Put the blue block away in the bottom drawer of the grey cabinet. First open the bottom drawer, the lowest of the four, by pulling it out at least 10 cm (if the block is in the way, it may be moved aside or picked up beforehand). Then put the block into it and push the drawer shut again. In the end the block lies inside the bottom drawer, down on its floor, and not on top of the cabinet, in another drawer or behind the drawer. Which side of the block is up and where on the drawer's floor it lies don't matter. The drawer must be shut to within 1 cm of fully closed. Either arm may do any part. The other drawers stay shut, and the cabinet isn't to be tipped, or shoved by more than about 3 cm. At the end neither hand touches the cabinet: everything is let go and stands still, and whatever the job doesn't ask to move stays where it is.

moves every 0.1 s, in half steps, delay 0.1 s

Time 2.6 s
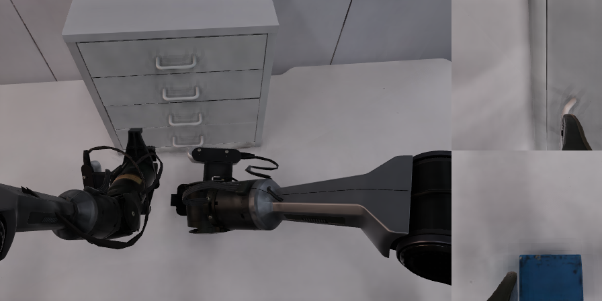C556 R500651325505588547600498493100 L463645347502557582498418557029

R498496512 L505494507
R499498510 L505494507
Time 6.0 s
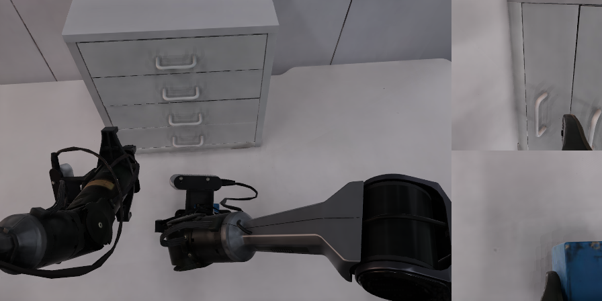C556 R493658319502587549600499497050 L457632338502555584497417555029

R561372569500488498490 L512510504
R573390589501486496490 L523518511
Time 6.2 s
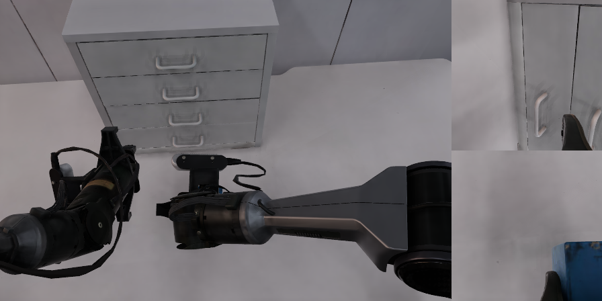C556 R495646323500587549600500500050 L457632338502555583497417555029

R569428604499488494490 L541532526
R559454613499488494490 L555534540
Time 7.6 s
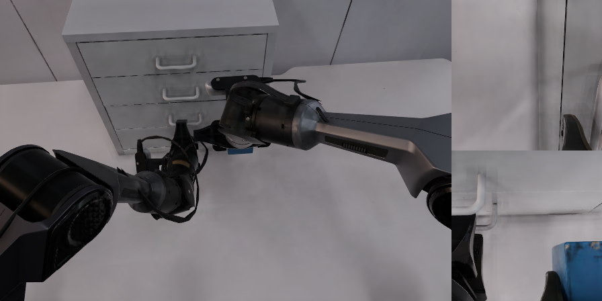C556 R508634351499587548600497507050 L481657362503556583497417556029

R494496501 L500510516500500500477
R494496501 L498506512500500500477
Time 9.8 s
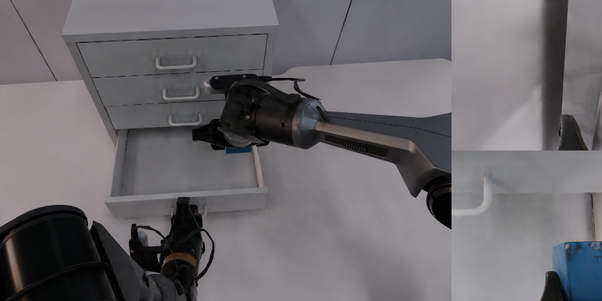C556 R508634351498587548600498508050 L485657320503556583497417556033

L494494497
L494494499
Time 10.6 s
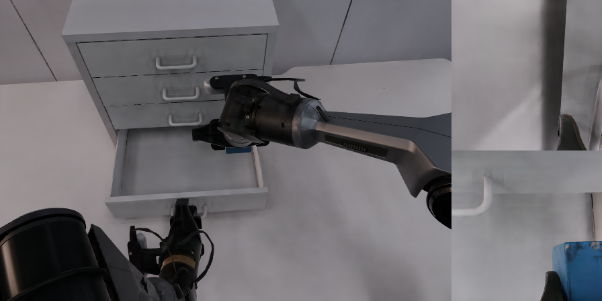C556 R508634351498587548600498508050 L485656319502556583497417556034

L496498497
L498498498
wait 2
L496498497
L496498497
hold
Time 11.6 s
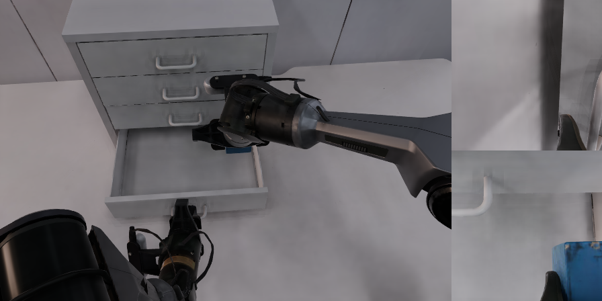C556 R508634351498587548600498508050 L484656318502555584497417555034

hold
hold
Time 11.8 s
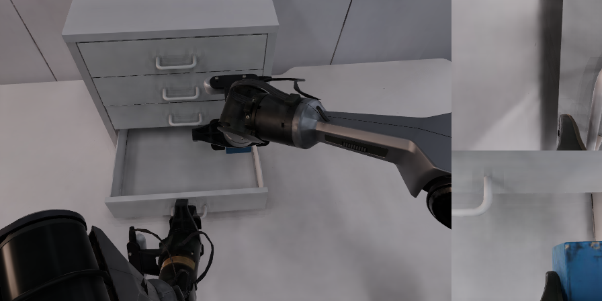C556 R508634351498587548600498508050 L484656318502555584497416555034

R482506500
R464512499
R446538499
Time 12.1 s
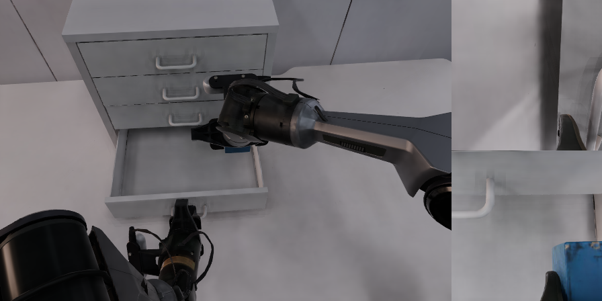C556 R506634352498587549600498508050 L484656318502555584497416555034

R434560495
R449584491
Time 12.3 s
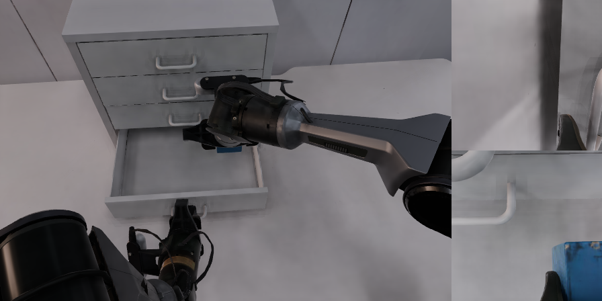C556 R502637352497587549600499508050 L484656318502555584497416555034

R465596493
R482586498
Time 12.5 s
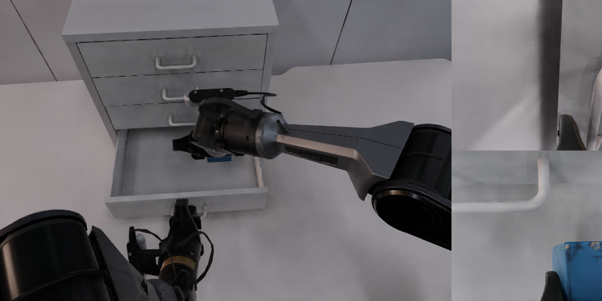C556 R497645351498588547600498508050 L484656318502555584497416555034

R490574501
R498554498
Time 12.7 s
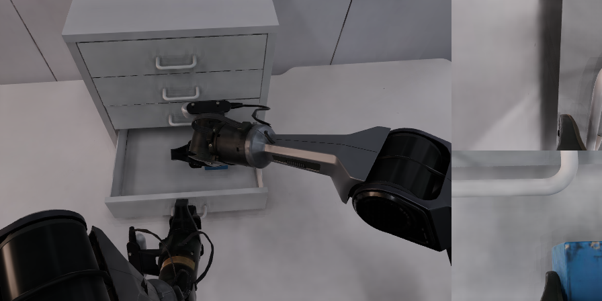C556 R496651352498588547600498507050 L484656318502555584497416555034

R501538496
R503522496
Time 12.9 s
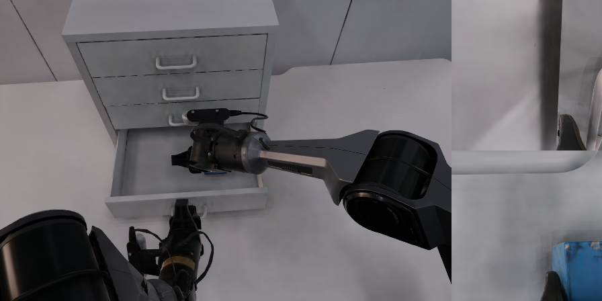C556 R496657352498588548600499507050 L484656318502555584497416555034

R503514496
R504508497500498498525
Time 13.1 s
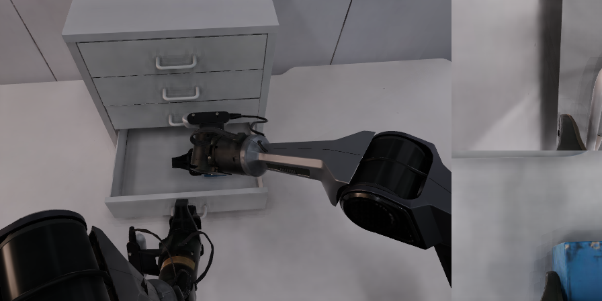C556 R496658352498588548600499507050 L484656318502555584497416555034

R504508497501500496525
R504506497501500496521
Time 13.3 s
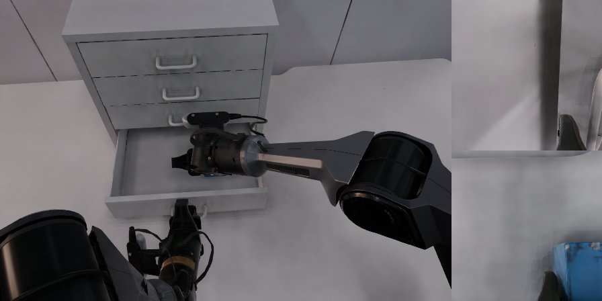C556 R495658352497588548600499507062 L484656318502555584497416555034

R507504495
R507482493
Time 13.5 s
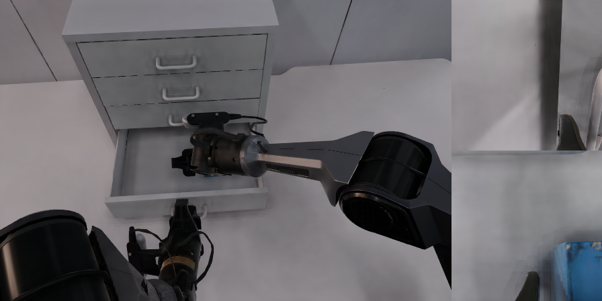C556 R495658352497588548600499507074 L484656318502555584497416555034

R508462489
R511426481 L499502510
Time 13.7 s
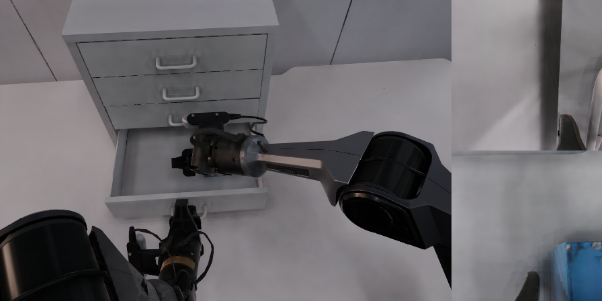C556 R495658352497588548600499507074 L484656318502555584497416555034

R511396475 L500504518
R529380464500500498506 L499506526
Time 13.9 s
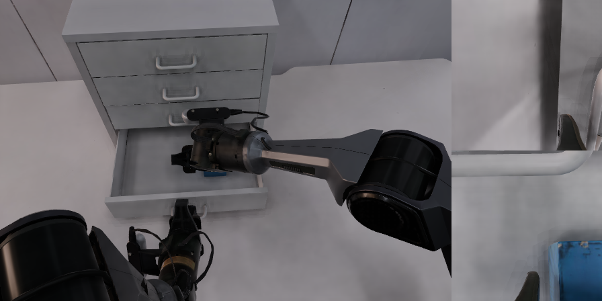C556 R496652351497587548600499507074 L484656319502555584497416555034

R548378456500500498506 L500510532
R576408448499500496510 L503508551
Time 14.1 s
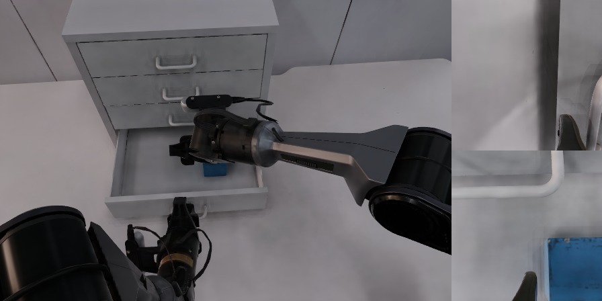C556 R497642349496587549600500508078 L483656320501554584497416554034

R597440442497500494508 L503506567
R594472446497500494510 L501504599
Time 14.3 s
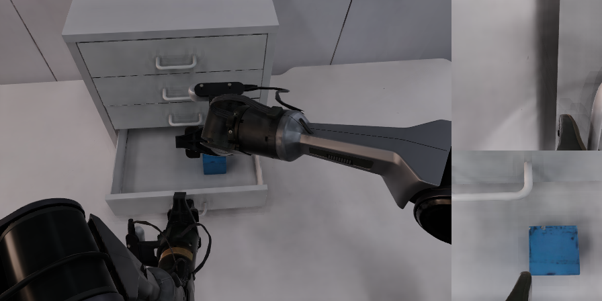C556 R502633346495587550600501508084 L483657323501554584497416554034

R583488453497500496507 L500502621
R559496468499502496510 L498502637
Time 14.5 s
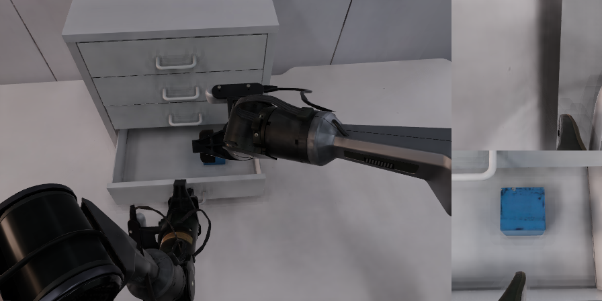C556 R510630341497587549600499508091 L482657331500555584497416555034

R539498479500500498507 L497502643
R521498491 L497502639
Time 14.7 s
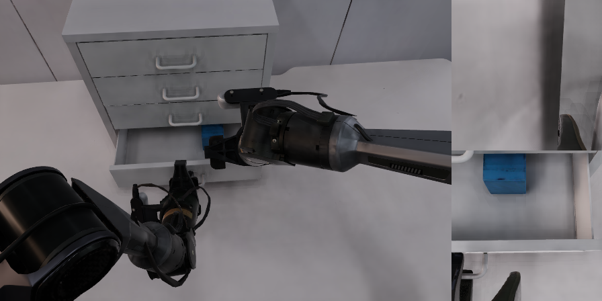C556 R513630339497588548600498508096 L482657339500555584496416555034

R513498496 L496500635
R510498499 L497500613
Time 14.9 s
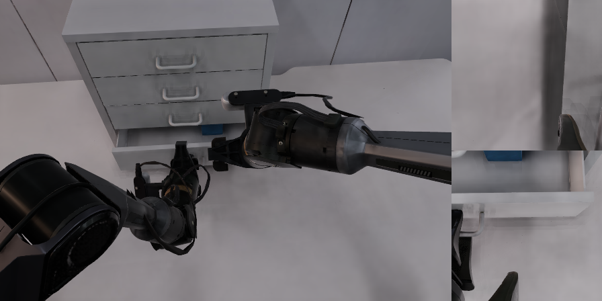C556 R515630338497588548600499508099 L481658352500555583496417555034

R510500499 L497498596
R510500499 L499500568
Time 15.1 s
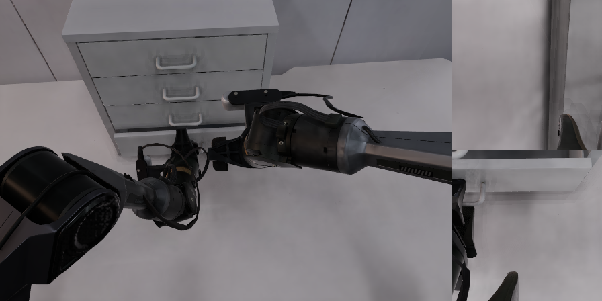C556 R515629338497588548600499508099 L481658361501555583496417555034

R510500499 L500500548
R510500499 L502498533
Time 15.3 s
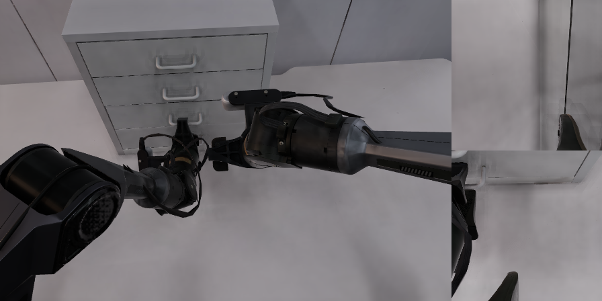C556 R515630338497588548600499508099 L481659365501556583496417556034

R510500499 L495490534
R510500499 L494484531
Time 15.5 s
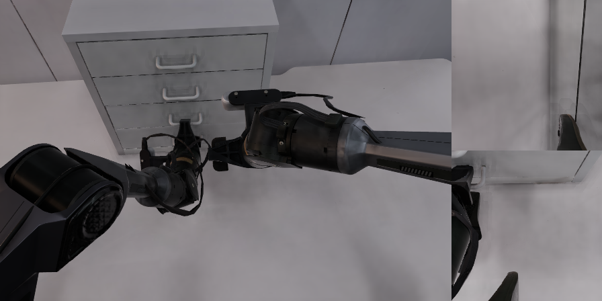C556 R515630338497588548600499508099 L482661365502558581498419558034

R508500499 L492480531506498497500
R504500501 L488468515506498497500
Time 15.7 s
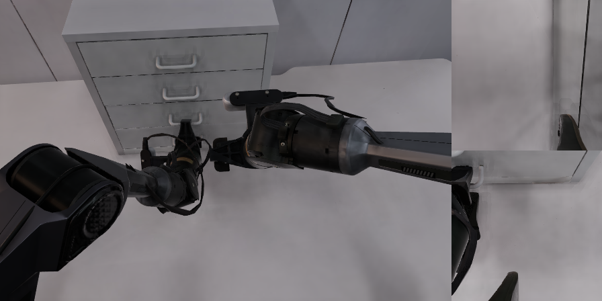C556 R516630338497588548600498508099 L482661365502559581498419559034

L486458498506498497500
L476444469506498497500
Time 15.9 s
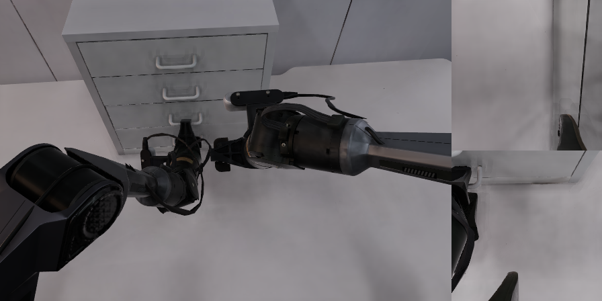C556 R516629338498587548600498508099 L482660365502559581498419559034

L470438441506498499500
L460444424504498499521
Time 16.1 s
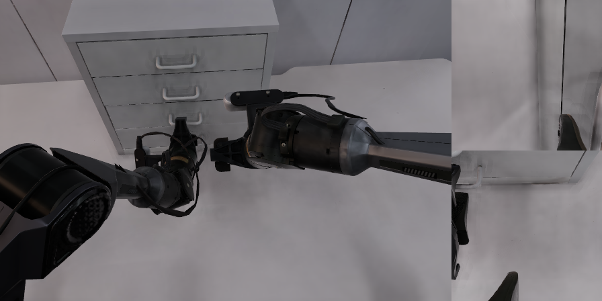C556 R516629338498587548600498508099 L479656362502557582498418557034

L458448420504500499521
L463456432504502497533
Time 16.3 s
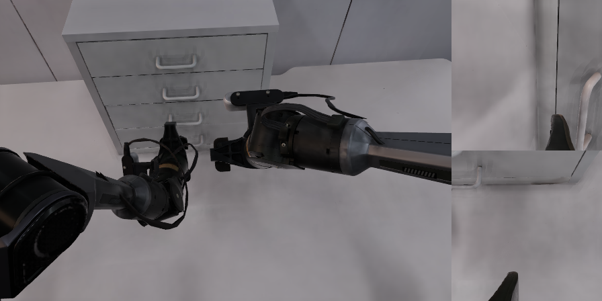C556 R516629338498587548600498508099 L475652355501557582497418557049

L469464447504502497523
L480474467503502496534
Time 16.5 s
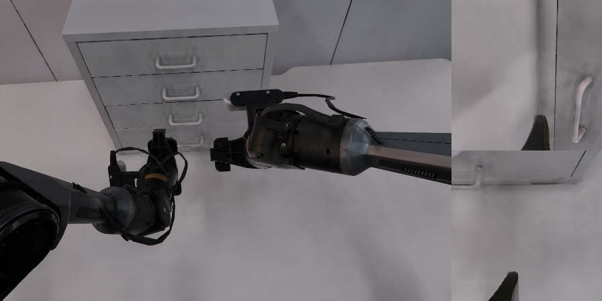C556 R516629338498587549600498508099 L472649350501557582497418557065

L484480482502500498523
L493486495502500498512
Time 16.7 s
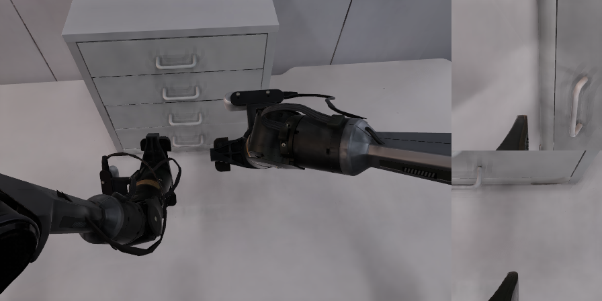C556 R516629338498587549600498508099 L470647345501557582497418557093

L496490501
L497492504
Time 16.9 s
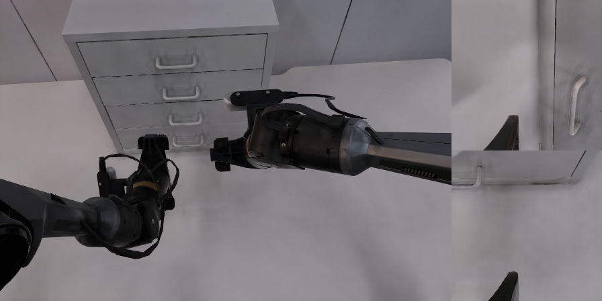C556 R516629338498587549600498508099 L469646345501557582497418557099

L499492504
L499492504
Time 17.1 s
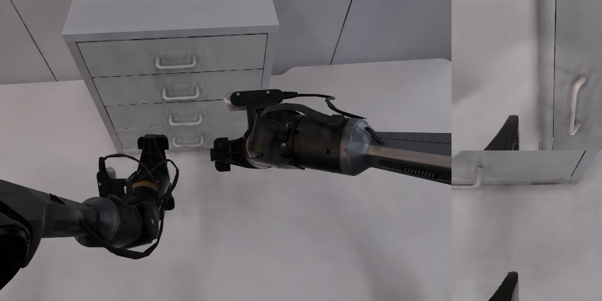C556 R516629338498587549600498508099 L469646344501557582497418557099

L499492506
L499494506
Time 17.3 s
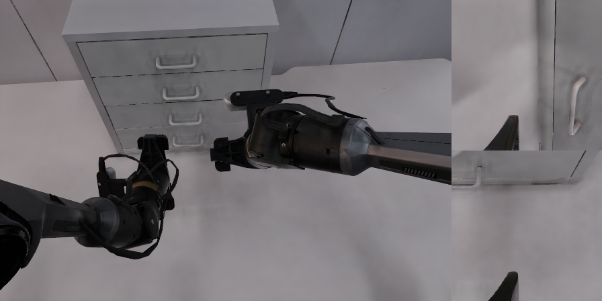C556 R516629338498587549600498508099 L469646344501557582497418557099

L499494506
L499494504
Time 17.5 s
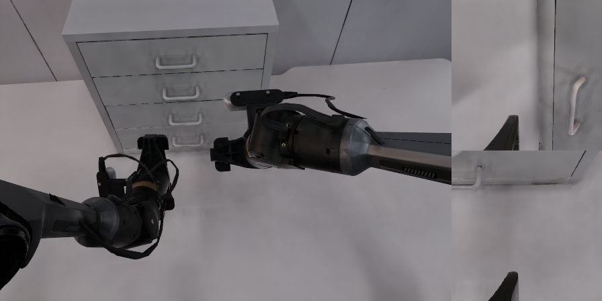C556 R516629338498587549600498508099 L469646344501557582497418557099

L499494504
L501494504
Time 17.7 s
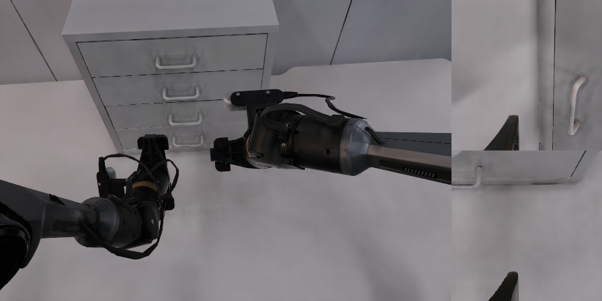C556 R516629338498587549600498508099 L469646344501557582498418557099

L499494506
L499494506
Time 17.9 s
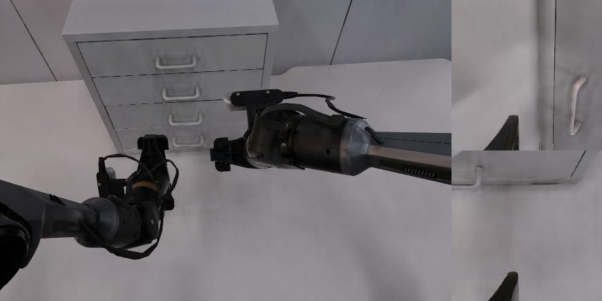C556 R516629338498587549600498508099 L469646344501557582498418557099

L499494506
L501494506
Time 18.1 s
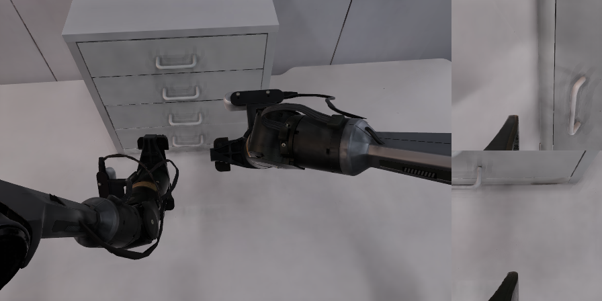C556 R516629338498587549600498508099 L469646344502557582498418557099

L501494506
L501494504
L499494504
L499494506
L501494504
L499494504
L499494504
L499494506
done
